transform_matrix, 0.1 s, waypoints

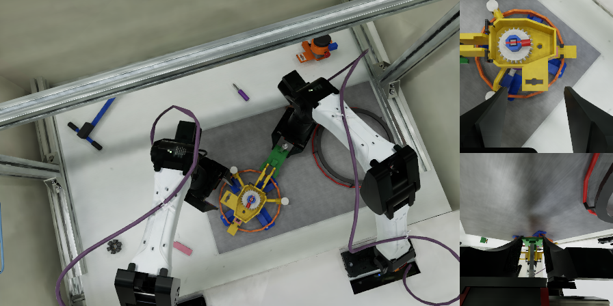R 368 -130 61, -18 19 -97, -74 -67 0, 43. L 288 81 136, -25 -23 -94, -67 74 -1, 69. Camera 233 70 956, 18 -5 -98, -28 -96 0
right matrix: 0.646 -0.743 -0.176 0.368 -0.718 -0.669 0.192 -0.130 -0.260 0.003 -0.966 0.061; gripper: 0.043
left matrix: -0.701 -0.668 -0.250 0.288 -0.627 0.744 -0.231 0.081 0.340 -0.005 -0.940 0.136; gripper: 0.069

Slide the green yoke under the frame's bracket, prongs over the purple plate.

right matrix: 0.647 -0.743 -0.171 0.370 -0.721 -0.669 0.180 -0.131 -0.249 0.007 -0.969 0.059; gripper: 0.000
left matrix: -0.702 -0.667 -0.250 0.288 -0.627 0.745 -0.228 0.081 0.339 -0.003 -0.941 0.137
